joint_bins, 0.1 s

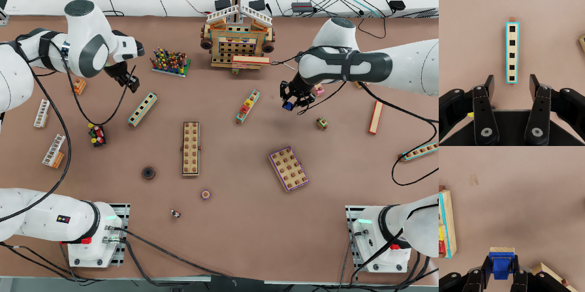R joints 28 15 2 -123 22 131 39, 433 -198 129, -22 21 -95, -42 -90 -10, 31. L joints -9 -6 -5 -137 -1 131 17, 464 401 209, 0 0 -100, -51 -86 1, 50. Camera -49 58 1044, 33 1 -95, 1 -100 -1

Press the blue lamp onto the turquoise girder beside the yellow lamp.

130 140 129 146 128 123 136 0 128 128 128 128 128 128 128 144
